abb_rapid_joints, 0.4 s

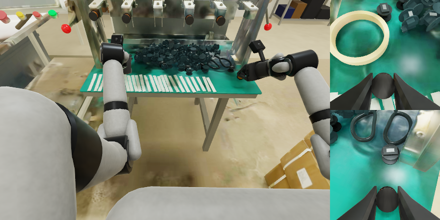R joints -20 32 2 -102 17 57 -32, 668 -269 29, 70 33 -63, 42 -91 -1, 26. L joints -17 -8 12 -103 -24 69 -25, 693 245 28, 77 -1 -64, 0 -100 2, 26. Torso joints 458. Base. Camera 62 61 420, 69 0 -72, 1 -100 1
T_ROB_R: MoveAbsJ [-20.0,31.7,1.7,-101.5,17.5,56.7,-32.0], vmax, fine, tool0;
T_ROB_R: g_MoveTo 26.3;
T_ROB_L: MoveAbsJ [-17.4,-7.6,12.0,-102.9,-23.8,69.4,-25.2], vmax, fine, tool0;
T_ROB_L: g_MoveTo 26.0;
Set_torso [458.2];
Set_base [0.0,0.0,0.0];

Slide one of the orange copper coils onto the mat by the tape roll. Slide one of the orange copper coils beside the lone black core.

T_ROB_R: MoveAbsJ [-31.5,31.0,-6.1,-90.6,13.6,62.7,-35.4], vmax, fine, tool0;
T_ROB_R: g_MoveTo 19.6;
T_ROB_L: MoveAbsJ [-28.6,-6.1,12.4,-88.9,-24.8,75.7,-26.8], vmax, fine, tool0;
T_ROB_L: g_MoveTo 18.8;
